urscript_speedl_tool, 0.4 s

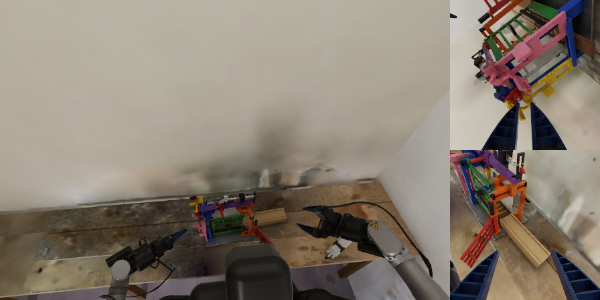R 301 939 418, -70 53 48, 49 -13 86, 69. L -215 1015 396, 76 19 62, -48 81 33, 14. Camera 1203, -2 76 65, 100 3 0

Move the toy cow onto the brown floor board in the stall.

speedl(in_tool([-0.046, 0.017, -0.028, 0.19, -0.40, -0.35]), a=5) # right
rq_move(81) # right
speedl(in_tool([-0.018, -0.008, -0.026, -0.07, 0.00, 1.19]), a=5) # left
rq_move(222) # left
